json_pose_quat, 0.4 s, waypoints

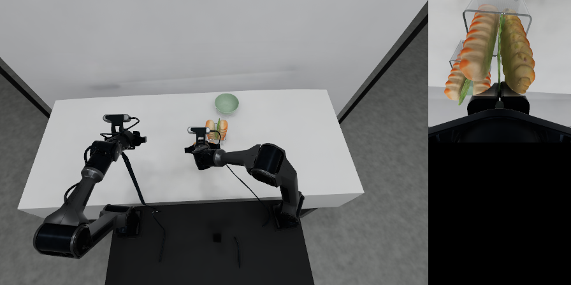R 302 10 168, 65 2 -76, -7 100 -4, 1. L 288 276 287, 68 -5 -74, 4 100 -2, 39. Camera -190 -13 1071, 48 -3 -87, -5 -100 1
{"right": {"position": [0.302, 0.010, 0.168], "rotation": [0.347, -0.040, 0.937, -0.005], "gripper": 0.001}, "left": {"position": [0.288, 0.276, 0.287], "rotation": [0.363, 0.014, 0.932, -0.019], "gripper": 0.039}}

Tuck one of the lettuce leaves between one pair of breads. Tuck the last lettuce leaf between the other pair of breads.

{"right": {"position": [0.302, 0.011, 0.165], "rotation": [0.343, -0.035, 0.939, -0.005], "gripper": 0.000}, "left": {"gripper": 0.040}}
